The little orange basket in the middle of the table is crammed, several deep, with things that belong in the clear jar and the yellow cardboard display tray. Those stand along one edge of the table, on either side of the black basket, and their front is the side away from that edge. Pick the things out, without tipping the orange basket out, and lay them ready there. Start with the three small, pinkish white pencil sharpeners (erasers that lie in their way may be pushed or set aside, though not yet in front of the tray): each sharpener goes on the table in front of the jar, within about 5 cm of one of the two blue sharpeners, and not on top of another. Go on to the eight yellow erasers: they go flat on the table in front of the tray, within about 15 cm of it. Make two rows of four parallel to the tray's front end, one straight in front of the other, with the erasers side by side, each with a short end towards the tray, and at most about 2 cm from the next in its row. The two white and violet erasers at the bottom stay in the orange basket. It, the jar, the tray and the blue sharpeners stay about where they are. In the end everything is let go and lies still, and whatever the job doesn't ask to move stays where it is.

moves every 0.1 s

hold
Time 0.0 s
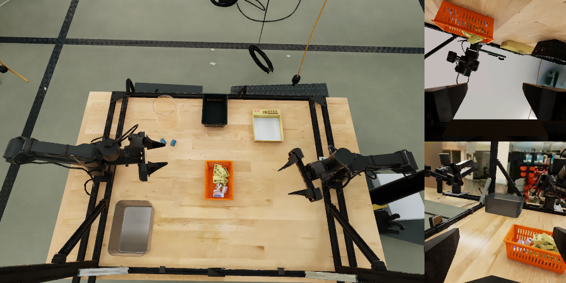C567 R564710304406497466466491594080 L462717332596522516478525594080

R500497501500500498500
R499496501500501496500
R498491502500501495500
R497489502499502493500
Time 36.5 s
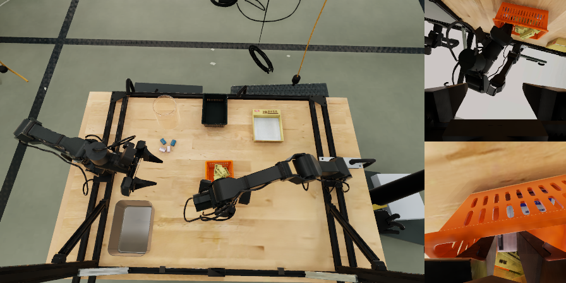C567 R516747306505595531401499517016 L460702309596521484510525596080

R500501500500500500485
R499500500500500500485
R500501500500500499485
R499496497
R497492495
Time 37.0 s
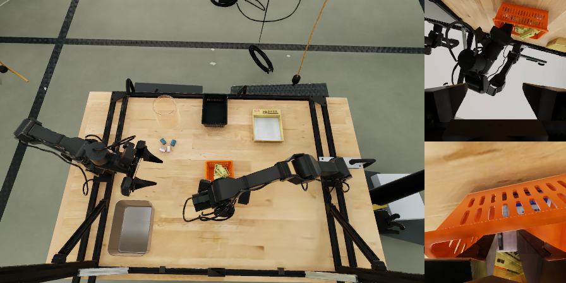C567 R516747306505595531402499517016 L460702309596521484510525596080

R498488496
R500487499
R501492500
R500490500
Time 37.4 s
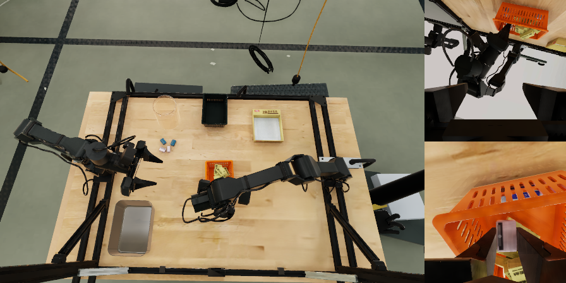C567 R515742305505595531401500517016 L460702309596521484510525596080

R501488500
R500485500
R501485500
R500487500
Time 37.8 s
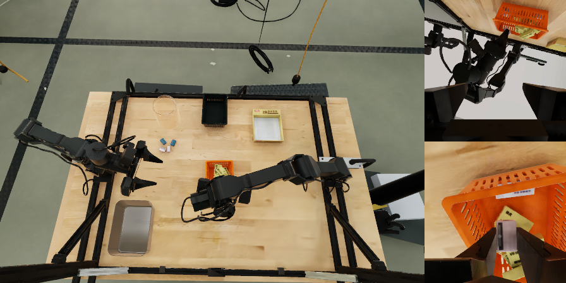C567 R515736305505595531401499517016 L460702309596521484510525596080

R500487500500500502490
R501487500500500504490
R501486500499500505490
R500485500499500505490
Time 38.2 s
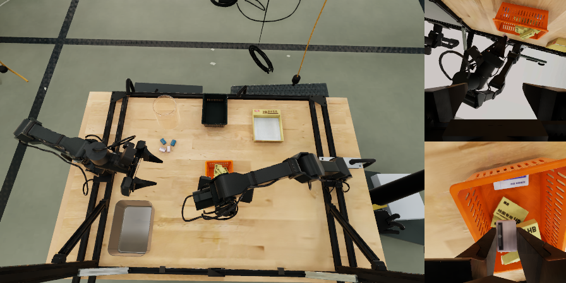C567 R515731305500595530402495517016 L460702309596521484510525596080

R500487500499500504490
R500488500499500504490
R500487500500500504490
R500486500500500504490
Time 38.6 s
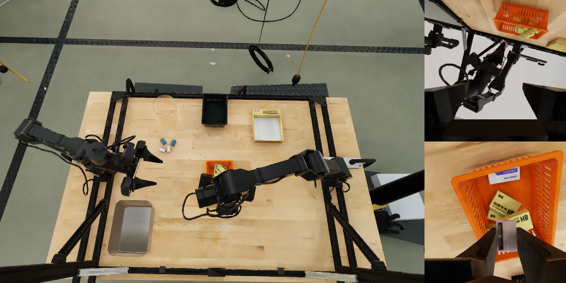C567 R515727305495596529402490517016 L460702309596521484510525596080

R500484500500500504490
R500486500499500504490
R501493500
hold
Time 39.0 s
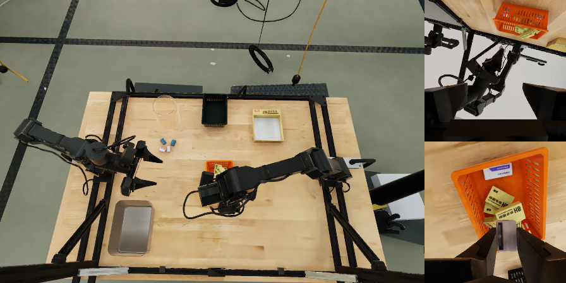C567 R515721305490595528403485517016 L460702309596521484510525596080

hold
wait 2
R495502501499503502490
R484508505496509505490
R469516513492517510490
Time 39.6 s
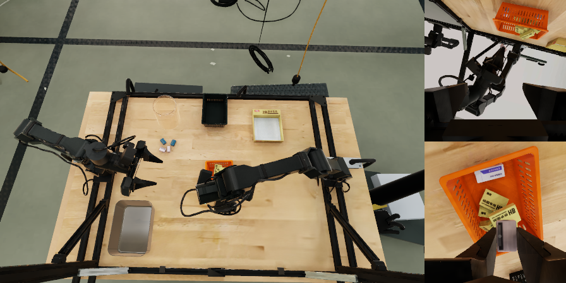C567 R511724306488596526405481525016 L460702309596521484510525596080

R455522521487525515490
R445526528484531519490
R439527537482534521490
R437527546480535523490
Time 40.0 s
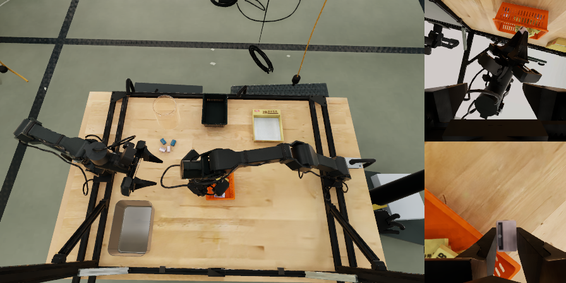C567 R490735319471595515433469567016 L460702309596521484510525596080

R440524552479535523490
R447521556480533522490
R455517554482528520490
R465513549484523517490
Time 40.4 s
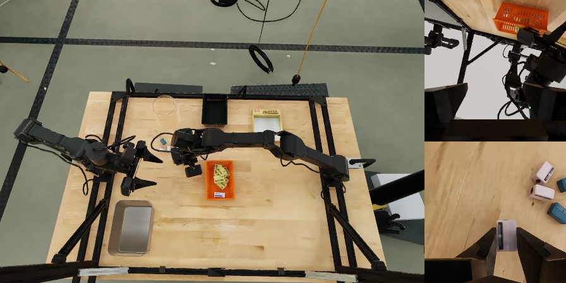C567 R470744342450586510478476595016 L460702309596521484510525596080

R476509540488517513490
R486505524493510508490
R494502509497504503490
hold
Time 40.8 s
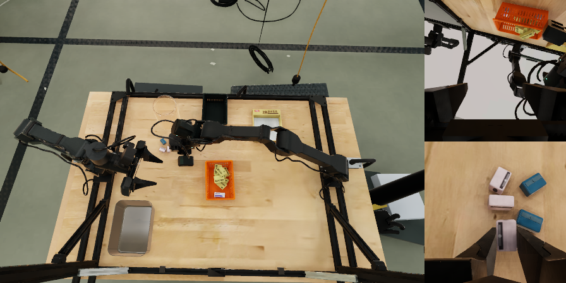C567 R466746350443581510493483598016 L460702309596521484510525596080

hold
hold
hold
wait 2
R501503499
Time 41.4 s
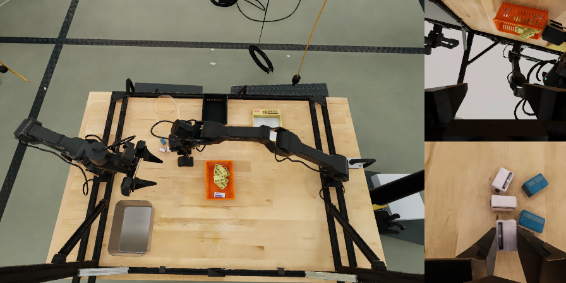C567 R466746350443581510493483598016 L460702309596521484510525596080

R503506497500500499490
R502508497
R500508499
R500506500500500500506
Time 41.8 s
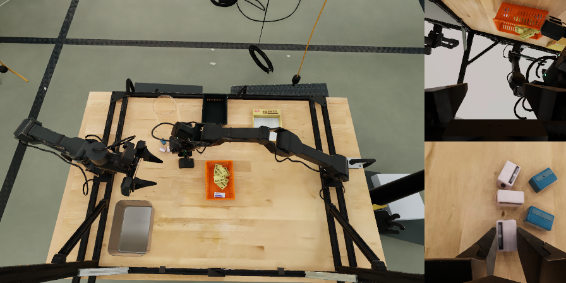C567 R466748349443582509492483598016 L460702309596521484510525596080

R500504501
R500501500500500500514
R500500500500500500507
R504496499
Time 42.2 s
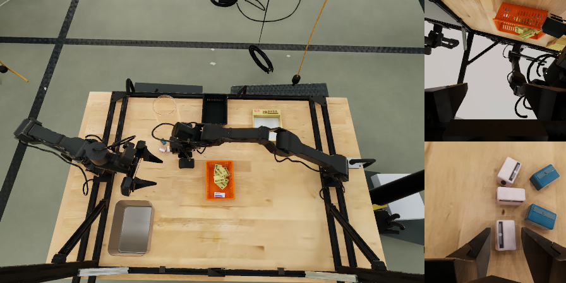C567 R466749349444582509492484598024 L460702309596521484510525596080

R507490499
R506487499500500500514
R502485499500500501515
R500484500500500501509
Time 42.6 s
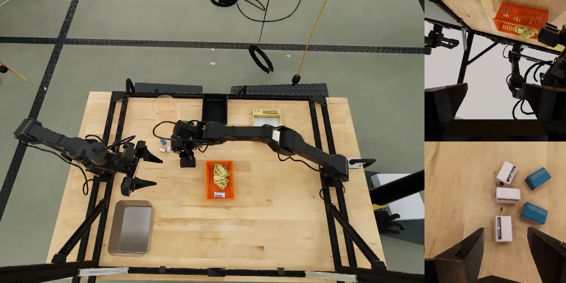C567 R468745349443582509493484598036 L460702309596521484510525596080

R500484500
R501484500500500502500
R501484500
R501484500
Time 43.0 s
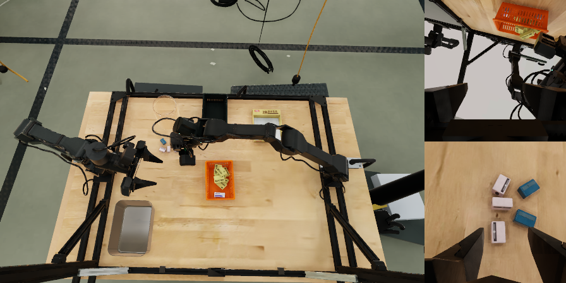C567 R468739349442581510493483598037 L460702309596521484510525596080

R500488500
R500495500
hold
hold
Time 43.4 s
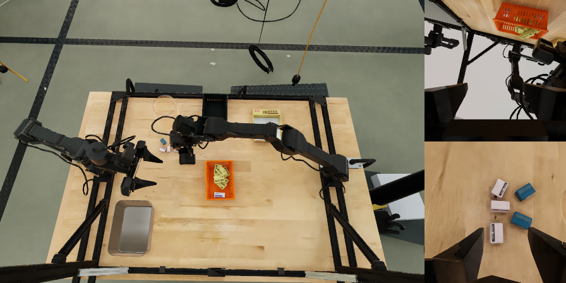C567 R468736349442581510493483598037 L460702309596521484510525596080

hold
R501501499
R504501497497502499500
R508501494494505497500
R511500491492509496500
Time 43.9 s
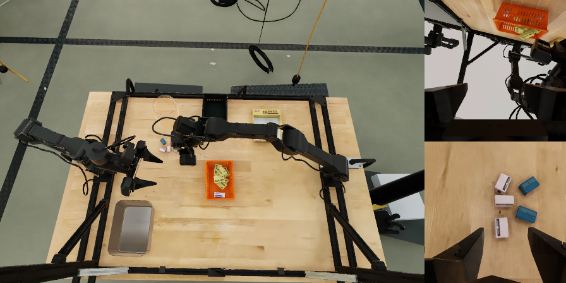C567 R470737347444583508498488599037 L460702309596521484510525596080

R515500487490511494500
R519501484488513493500
R522501484487515491500
R525500483486517490500
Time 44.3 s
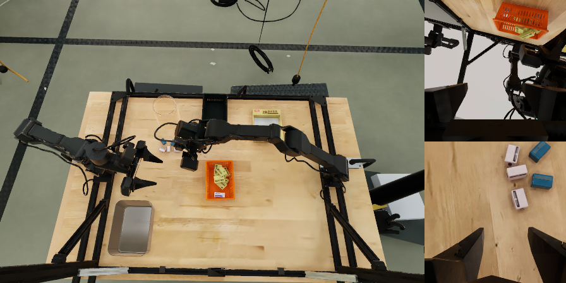C567 R478737341455589505517503598037 L460702309596521484510525596080

R528498481486519489500
R530497481487521488500
R531497480488522488500
R532495481489523488500
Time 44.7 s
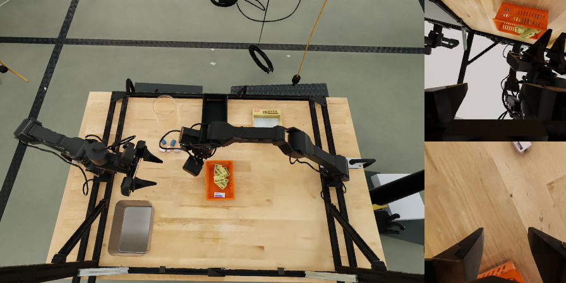C567 R489735333471596501546514588037 L460702309596521484510525596080

R533494483490522487500
R533493484491522487500
R531493485493521488500
R529493486495520489500
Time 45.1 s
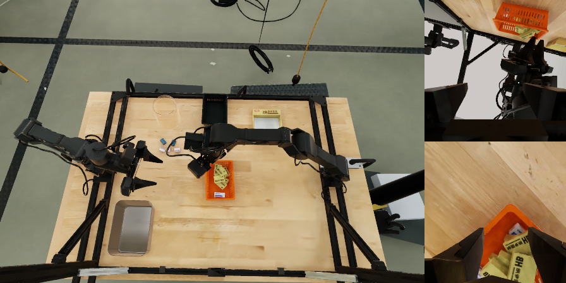C567 R502732327487599497573511568037 L460702309596521484510525596080

R527493488496518490500
R524492490497516491500
R519494492498513492500
R514495495499509494500
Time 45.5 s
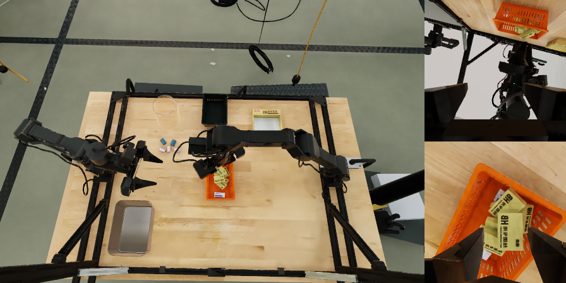C567 R510729323499600496586503551037 L460702309596521484510525596080

R508497497500505497500
R502498499
hold
hold
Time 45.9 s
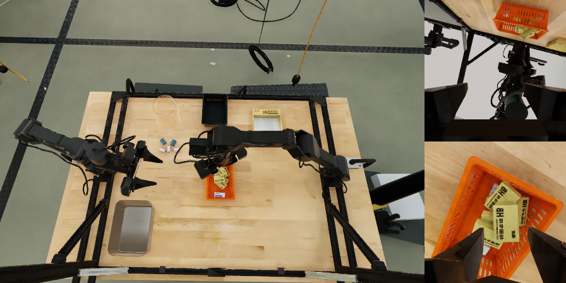C567 R512729323500600496587502549037 L460702309596521484510525596080

hold
hold
R501504500499498500500
R501509500499496499500
R501512500499496498500
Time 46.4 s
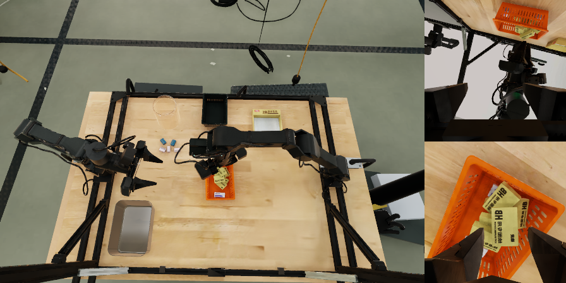C567 R512731323501600495586502551037 L460702309596521484510525596080

R500511499499496499500
R500512500
R500512500
R500507500
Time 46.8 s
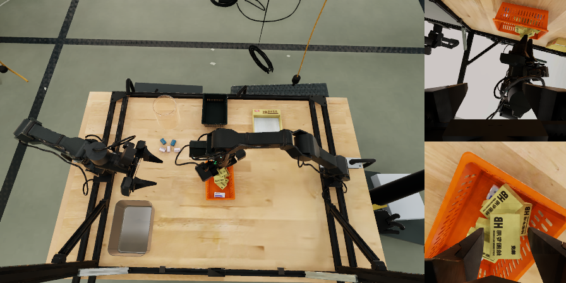C567 R512735323502600495584501554037 L460702309596521484510525596080

R500505499
R500506499
R500506500
R500504500
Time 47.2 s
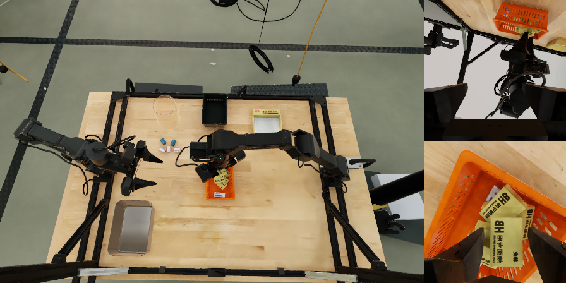C567 R512737323502600495584501554037 L460702309596521484510525596080

R500501500500500500463
R501501500500500500463
R500500500500500500474
R500500500500500500474
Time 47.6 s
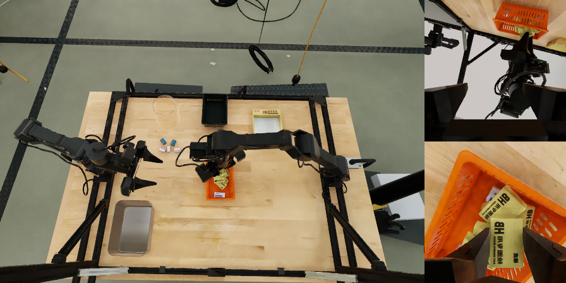C567 R512738323502600495584501554026 L460702309596521484510525596080

R500499500500500500474
R501494500
R501488500
R501491500
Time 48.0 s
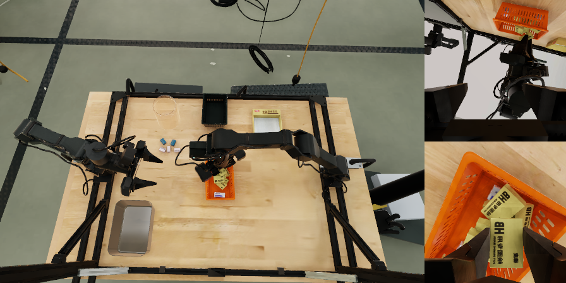C567 R512735323502600495584502554026 L460702309596521484510525596080

R501491500
R500488500
R500485500
R501491500
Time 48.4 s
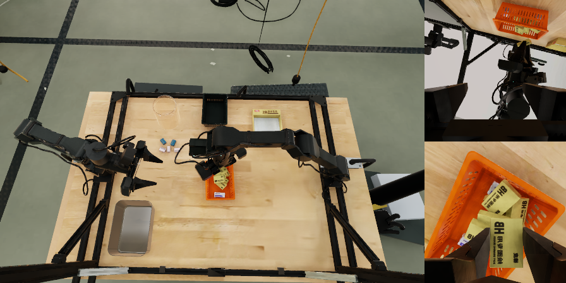C567 R512731323502600495584501554026 L460702309596521484510525596080

R500497500
hold
hold
hold
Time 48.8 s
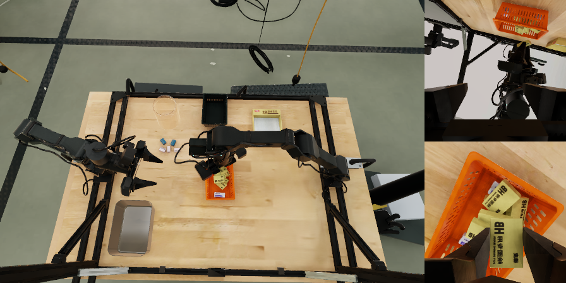C567 R512730323502600495584501554026 L460702309596521484510525596080

hold
R501500501
R503500503501501500490
R506500505502503500490
R508500508503504500490
R511501511505505501490
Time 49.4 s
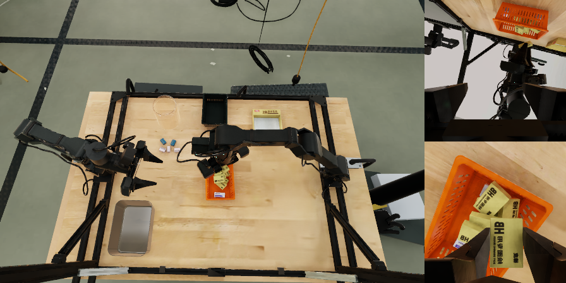C567 R515730325502600498586500550026 L460702309596521484510525596080

R515501513506505501490
R519502515506507501490
R523502516507507501490
R527504517507508501490
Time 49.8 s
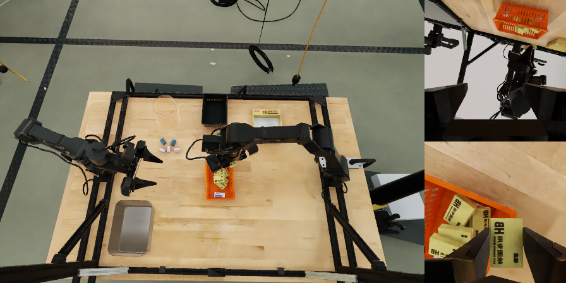C567 R523730331500600507590497543026 L460702309596521484510525596080

R530506517508509501490
R533507518508509502490
R536509518509509502490
R539511518509509502490
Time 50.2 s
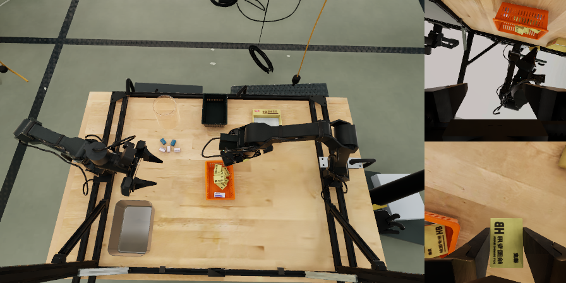C567 R537733338499598519595495531026 L460702309596521484510525596080

R542513517509509502490
R542514516508509503490
R543515515508509502490
R543516513508509502490
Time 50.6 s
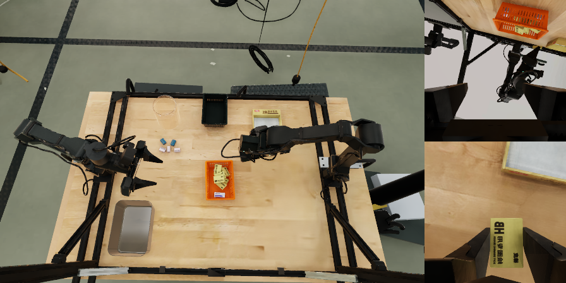C567 R554738343499595530598495519026 L460702309596521484510525596080

R543516512508509502490
R540516511507508503490
R537516510507507503490
R533515508506506502490
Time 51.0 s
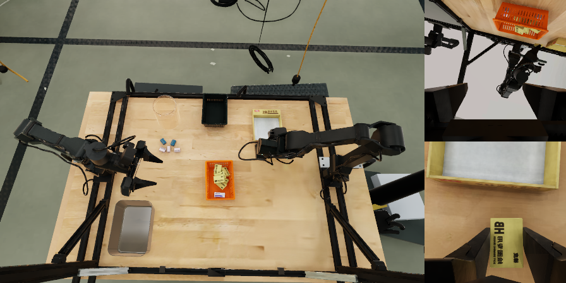C567 R568743347499592539600497509026 L460702309596521484510525596080

R529513506505505501490
R523510505504504502490
R517508504503503501490
R511505502
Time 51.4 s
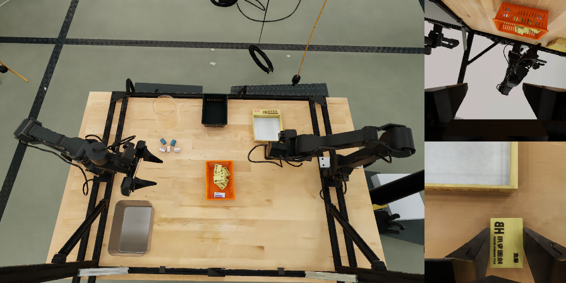C567 R578747349500590544600499503026 L460702309596521484510525596080

R504502501
hold
hold
hold
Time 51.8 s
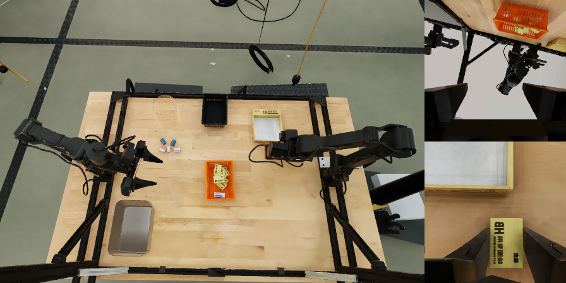C567 R579747349500589545600499503026 L460702309596521484510525596080

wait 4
R500503500
R500506500
R500508500
R500507500
